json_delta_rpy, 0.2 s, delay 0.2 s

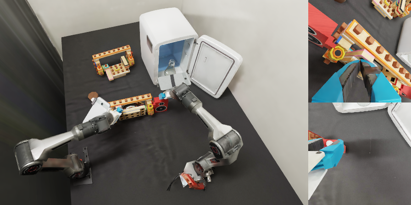R 368 -141 147, 53 9 -85, 17 -99 0, 40. L 278 117 145, 64 -3 -77, 60 -60 52, 0. Camera -191 -45 1030, 51 -3 -86, -3 -100 1

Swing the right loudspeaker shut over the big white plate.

{"right": {"position": {"x": 0.1, "y": -0.5, "z": -0.7}, "grip": 0.27}}
